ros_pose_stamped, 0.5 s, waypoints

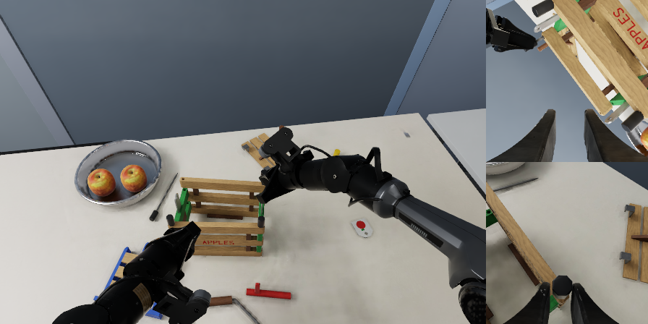R 431 -90 179, 53 46 -71, 66 -75 0, 14. L 270 75 239, 74 -45 -50, -13 64 -76, 23. Camera 0 7 746, 65 -7 -76, -10 -99 0
right_pose: {position: {x: 0.4312, y: -0.0903, z: 0.1789}, orientation: {x: -0.866, y: -0.325, z: -0.354, w: 0.135}}
right_gripper: {position: 0.0140}
left_pose: {position: {x: 0.2699, y: 0.0754, z: 0.2390}, orientation: {x: -0.226, y: 0.835, z: -0.361, w: 0.348}}
left_gripper: {position: 0.0227}

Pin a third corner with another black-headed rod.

right_pose: {position: {x: 0.4322, y: -0.0891, z: 0.1607}, orientation: {x: -0.868, y: -0.326, z: -0.350, w: 0.134}}
right_gripper: {position: 0.0116}
left_pose: {position: {x: 0.2699, y: 0.0754, z: 0.2392}, orientation: {x: -0.226, y: 0.835, z: -0.361, w: 0.348}}
left_gripper: {position: 0.0231}
